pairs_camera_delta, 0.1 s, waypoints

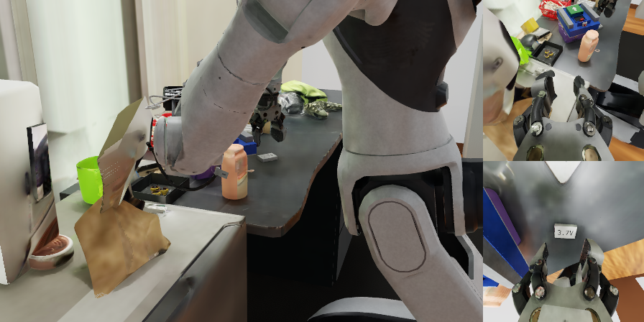R 75 -56 1538, 1 93 36, 85 -20 48, 66. L -99 -9 1059, -8 8 99, 100 -4 9, 34. Camera 543, -1 -94 -35

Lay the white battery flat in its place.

R: position x=+1 y=+11 z=+4 rotation rx=-0.4 ry=+1.8 rz=+0.9 grip=-1 | L: position x=+0 y=+0 z=+0 rotation rx=+0.2 ry=+0.4 rz=+0.0 grip=-1
